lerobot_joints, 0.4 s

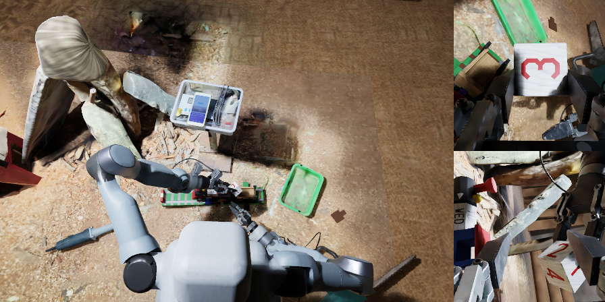R joints -64 33 -43 103 -50 -10 46, 288 -46 287, 71 71 0, 13 -12 98, 57. L joints 139 63 -53 -104 -126 -14 27, 367 -51 319, 3 -84 -54, -67 -42 62, 45. Camera 25 -30 1568, 40 1 -92, 3 -100 0
{"right_j1.pos": -63.7, "right_j2.pos": 32.7, "right_j3.pos": -43.3, "right_j4.pos": 102.8, "right_j5.pos": -50.2, "right_j6.pos": -10.4, "right_j7.pos": 46.3, "right_grip.pos": 56, "left_j1.pos": 139.0, "left_j2.pos": 63.2, "left_j3.pos": -53.5, "left_j4.pos": -104.5, "left_j5.pos": -126.2, "left_j6.pos": -14.0, "left_j7.pos": 27.2, "left_grip.pos": 45}

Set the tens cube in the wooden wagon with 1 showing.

{"right_j1.pos": -63.7, "right_j2.pos": 32.7, "right_j3.pos": -43.3, "right_j4.pos": 102.8, "right_j5.pos": -50.2, "right_j6.pos": -10.4, "right_j7.pos": 46.3, "right_grip.pos": 57, "left_j1.pos": 137.2, "left_j2.pos": 73.8, "left_j3.pos": -53.4, "left_j4.pos": -99.2, "left_j5.pos": -118.6, "left_j6.pos": -12.1, "left_j7.pos": 23.4, "left_grip.pos": 0}
